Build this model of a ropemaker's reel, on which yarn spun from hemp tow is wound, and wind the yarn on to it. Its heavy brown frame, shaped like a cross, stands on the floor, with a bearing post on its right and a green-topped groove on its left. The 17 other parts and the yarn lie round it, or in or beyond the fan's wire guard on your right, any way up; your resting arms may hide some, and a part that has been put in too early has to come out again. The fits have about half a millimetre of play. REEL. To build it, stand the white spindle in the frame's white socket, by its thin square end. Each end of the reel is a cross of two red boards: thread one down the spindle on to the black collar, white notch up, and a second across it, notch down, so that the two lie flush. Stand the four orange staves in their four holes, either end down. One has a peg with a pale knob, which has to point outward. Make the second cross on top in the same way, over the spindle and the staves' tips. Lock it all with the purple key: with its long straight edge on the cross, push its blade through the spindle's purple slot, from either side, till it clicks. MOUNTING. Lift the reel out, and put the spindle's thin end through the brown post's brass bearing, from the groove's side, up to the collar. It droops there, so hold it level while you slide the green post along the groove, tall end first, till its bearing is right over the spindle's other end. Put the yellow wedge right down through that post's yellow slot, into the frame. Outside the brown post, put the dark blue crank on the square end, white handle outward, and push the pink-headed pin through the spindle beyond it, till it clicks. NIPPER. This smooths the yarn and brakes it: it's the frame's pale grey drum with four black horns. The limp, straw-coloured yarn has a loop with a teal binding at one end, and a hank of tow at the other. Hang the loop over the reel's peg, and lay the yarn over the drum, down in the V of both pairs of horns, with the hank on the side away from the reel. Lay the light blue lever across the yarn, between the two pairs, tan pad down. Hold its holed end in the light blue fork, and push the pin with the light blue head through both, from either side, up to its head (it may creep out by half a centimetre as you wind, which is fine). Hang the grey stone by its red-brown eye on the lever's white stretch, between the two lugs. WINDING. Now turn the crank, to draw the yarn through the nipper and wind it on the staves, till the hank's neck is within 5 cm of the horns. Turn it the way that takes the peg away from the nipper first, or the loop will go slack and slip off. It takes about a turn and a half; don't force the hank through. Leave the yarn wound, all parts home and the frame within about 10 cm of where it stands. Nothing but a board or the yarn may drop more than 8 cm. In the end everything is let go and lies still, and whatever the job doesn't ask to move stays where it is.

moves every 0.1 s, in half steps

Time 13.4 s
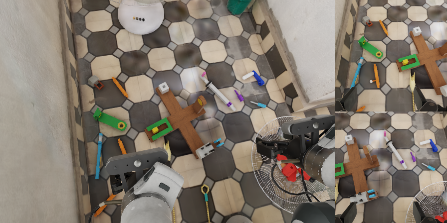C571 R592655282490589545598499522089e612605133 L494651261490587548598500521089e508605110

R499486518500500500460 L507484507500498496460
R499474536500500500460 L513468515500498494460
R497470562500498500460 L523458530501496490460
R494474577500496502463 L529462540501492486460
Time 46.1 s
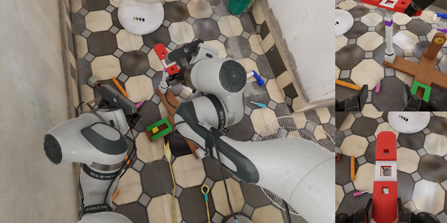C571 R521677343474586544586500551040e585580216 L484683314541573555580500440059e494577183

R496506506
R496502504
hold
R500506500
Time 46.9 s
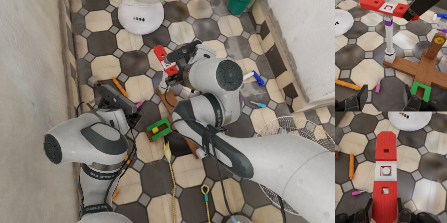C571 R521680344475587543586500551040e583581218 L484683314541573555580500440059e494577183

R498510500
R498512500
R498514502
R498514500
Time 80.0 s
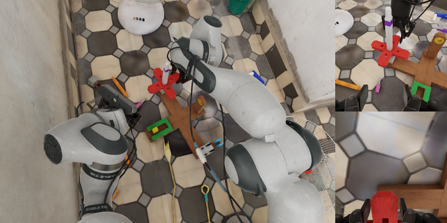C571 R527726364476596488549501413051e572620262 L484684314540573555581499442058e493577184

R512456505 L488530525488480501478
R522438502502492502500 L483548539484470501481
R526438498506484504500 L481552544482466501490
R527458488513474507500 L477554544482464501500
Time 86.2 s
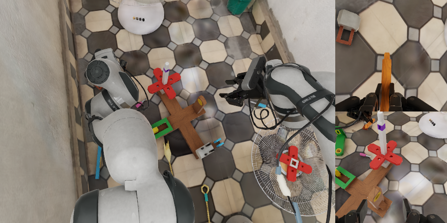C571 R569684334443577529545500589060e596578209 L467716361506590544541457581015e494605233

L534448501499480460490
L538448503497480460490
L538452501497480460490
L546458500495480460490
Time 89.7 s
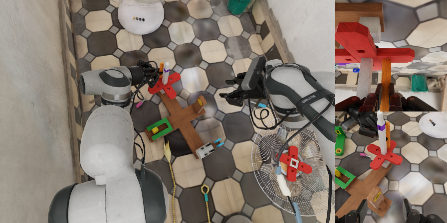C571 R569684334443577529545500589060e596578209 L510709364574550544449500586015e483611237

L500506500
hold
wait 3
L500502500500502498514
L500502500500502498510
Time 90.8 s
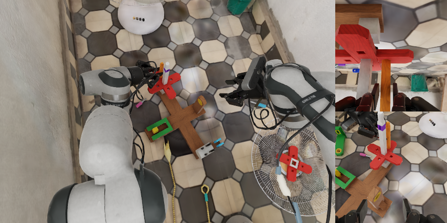C571 R569684334443577529545500589060e596578209 L508709363574550544449500586025e482610236

L451472460500506504512
L450474450503510512512
L465494441508516523510
L481510437513522531500
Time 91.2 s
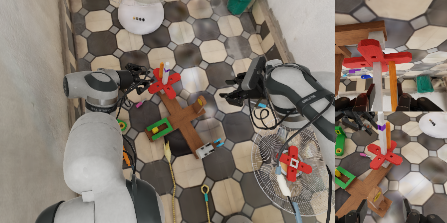C571 R569684334443577529545500589060e596578209 L499705353572557540458489590038e481603230

L485522435511524535500
L481518437511524535500
L479514436511526533500
L481516435509528531500
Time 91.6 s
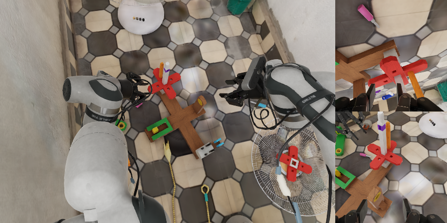C571 R569684334443577529545500589060e596578209 L496709340563571532482474595038e484596223

L481518435507528532500
L479516437507530532500
L481516435506530530500
L479516436504532528500
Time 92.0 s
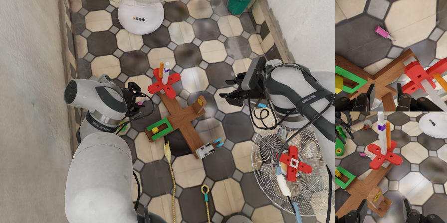C571 R569684334443577529545500589060e596578209 L492712327552582523510467594038e487591217

L479518436504534528500
L479514437502534528500
L481514437502534526500
L479514436500534526500
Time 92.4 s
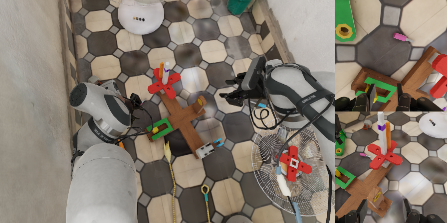C571 R569684334443577529545500589060e596578209 L488716314539591513541470586038e488587212

L477516436498536524500
L479516436498536524500
L479516437496536522500
L479516437496536522500
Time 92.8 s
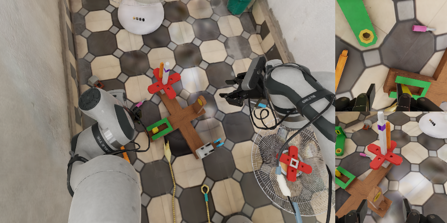C571 R569684334443577529545500589060e596578209 L484719301525597502567481571038e490584207

L477514438494538521500
L477514438493538519500
L479514436491538517500
L479512436489538517500
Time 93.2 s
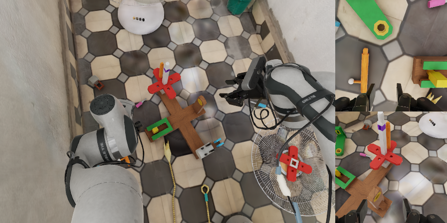C571 R569684334443577529545500589060e596578209 L479723288511599491587495549038e491583203

L479512436487538515500
L477512438487538515500
L477514438485538513500
L479514437483538513500
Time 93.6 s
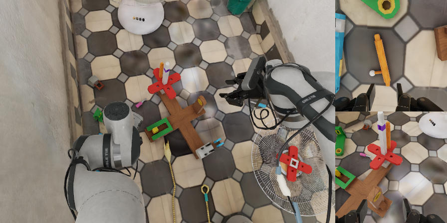C571 R569684334443577529545500589060e596578209 L475726275497598479597508521038e491581200

L479512437483538511500
L479512437483538511500
L479512436481536510500
L479512437479536508500
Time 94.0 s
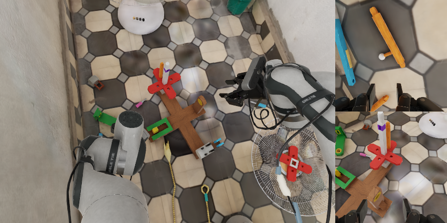C571 R569684334443577529545500589060e596578209 L471729261482593469598516491038e492581199

L479512439476536506500
L477514440476536506500
L479514439474534506500
L479514439472534506500
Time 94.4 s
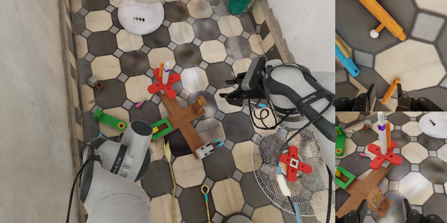C571 R569684334443577529545500589060e596578209 L467732248469586459591515462038e492581200

L479514441472532504500
L479514441472532502500
L479512441472530502500
L481512443472528502500
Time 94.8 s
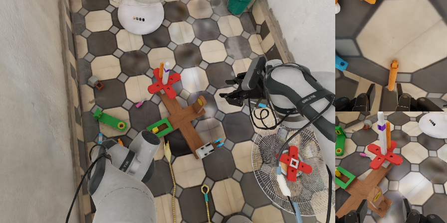C571 R569684334443577529545500589060e596578209 L463734236457576451579505439038e493583203

L487510461478520502500
L490506473486512501500
L493500491494506500500
L498498496
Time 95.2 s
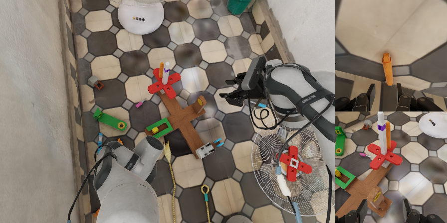C571 R569684334443577529545500589060e596578209 L461736231452571448574500433038e494584206

hold
hold
L489514489500496500500
L480528476
L471546466500496498500
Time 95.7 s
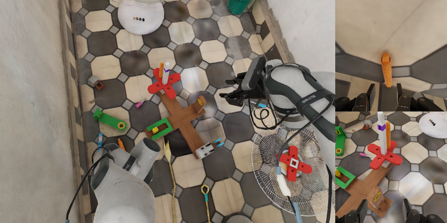C571 R569684334443577529545500589060e596578209 L459739228454571447575500434038e493585208

L471550464
L476538474
L482528481
L492512495
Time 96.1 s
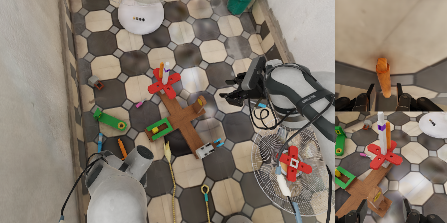C571 R569684334443577529545500589060e596578209 L454746223454571447575499434038e491588213

L496506498
L498502500500498500462
L498502500500498500462
L498502498500498500465
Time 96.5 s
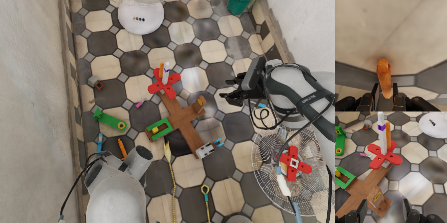C571 R569684334443577529545500589060e596578209 L454746223454571446576500435021e491588214

L500502498500500500474
L500502500500500500483
L500502500500500500484
L500502500500500500484
L500480500
L500460500
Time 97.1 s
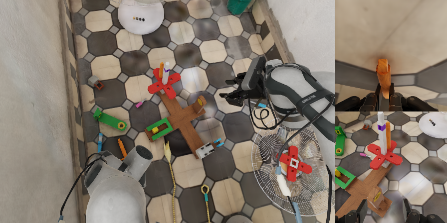C571 R569684334443577529545500589060e596578209 L454745223454571447576500435015e491587211

L505432510504500494490
L511422517507500487490
L514424527511500483490
L517430531513502481490
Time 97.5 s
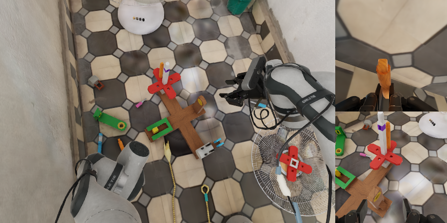C571 R569684334443577529545500589060e596578209 L456730228461578452575497434015e490579193

L521436540513502481490
L521438542513502481490
L524444552513502481490
L524448554513502481490
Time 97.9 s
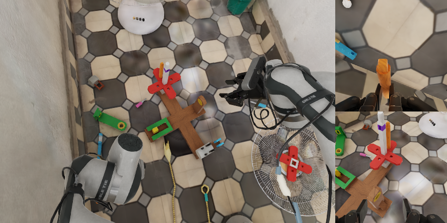C571 R569684334443577529545500589060e596578209 L460718239472588461573494432015e490576179

L527454558513502481490
L529456560513504481490
L529460562512504479490
L529464564512502479490
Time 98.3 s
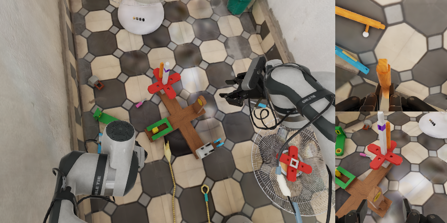C571 R569684334443577529545500589060e596578209 L466710252484594471571491430015e490576175

L529468566514502481490
L532470568514504481490
L532476570514504481490
L530478572513502481490
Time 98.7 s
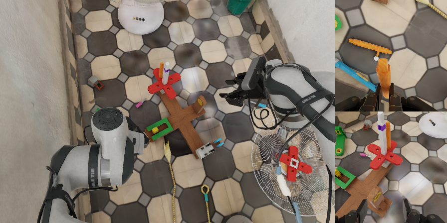C571 R569684334443577529545500589060e596578209 L472704267496598482568489427015e490576177

L532480574514504481490
L534480573514504481490
L530482574514502481490
L530486574514504481490
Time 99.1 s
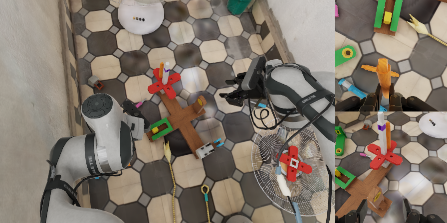C571 R569684334443577529545500589060e596578209 L478700282509599493565488425015e490577183

L532488576516504481490
L534490573516504481490
L532490574515504483490
L532492578515504483490
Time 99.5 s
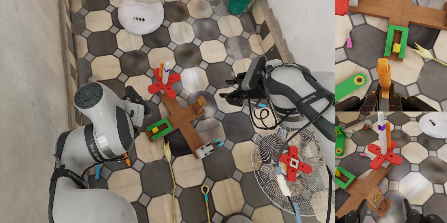C571 R569684334443577529545500589060e596578209 L484698298522598504562489422015e491579191

L532494578516504481490
L534494575516502481490
L532496576517502483490
L534496577517504483490
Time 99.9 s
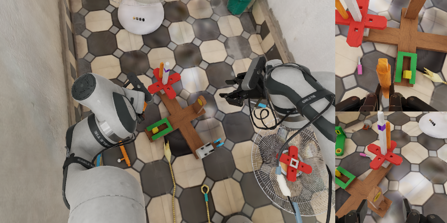C571 R569684334443577529545500589060e596578209 L491697314534593515559491420015e492582200

L532500578518504480490
L530502576518504480490
L532504578519504482490
L534504577517504483490
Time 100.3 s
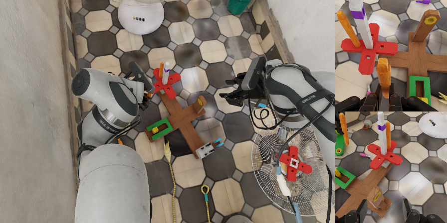C571 R569684334443577529545500589060e596578209 L497699330546585525556494417015e492586210

L532508578519502482490
L530510576519502482490
L530516572519502482490
L530520570517502485490
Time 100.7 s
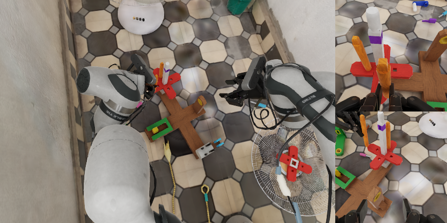C571 R569684334443577529545500589060e596578209 L503702345556576534555498416015e491593221

L520516551513502489490
L515508535509502491490
L507496515506502496490
L504494506
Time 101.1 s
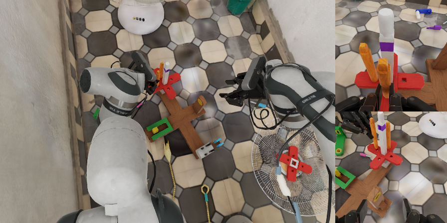C571 R569684334443577529545500589060e596578209 L505705351559571538554500416015e490598226

L504494500
L504494500
L502494498
L502494498
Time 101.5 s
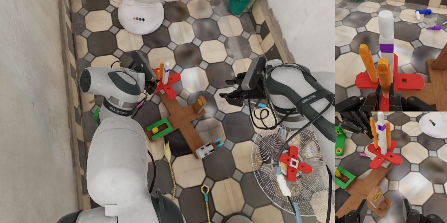C571 R569684334443577529545500589060e596578209 L506705351560571538554500416015e490597226

hold
hold
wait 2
L502506502500502500490
L504512502500506500490
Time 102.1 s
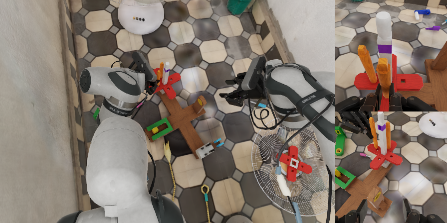C571 R569684334443577529545500589060e596578209 L506705350560571537553500415015e490597226

L502512504
L498506504
hold
L502504500
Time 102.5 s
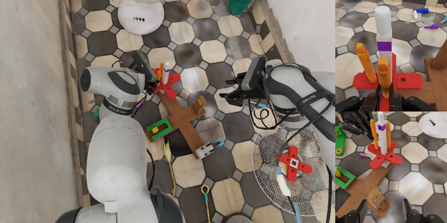C571 R569684334443577529545500589060e596578209 L506706351561571536551500414015e489599227

L500510500
L500514502
L500516504
L500514504
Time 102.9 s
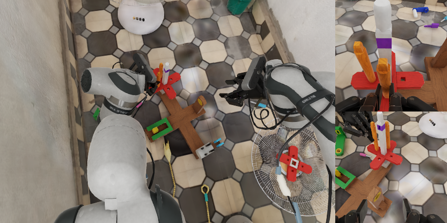C571 R569684334443577529545500589060e596578209 L506708351561571536551500414015e489599228

L498514502
L498512502
L498512502
L498508502
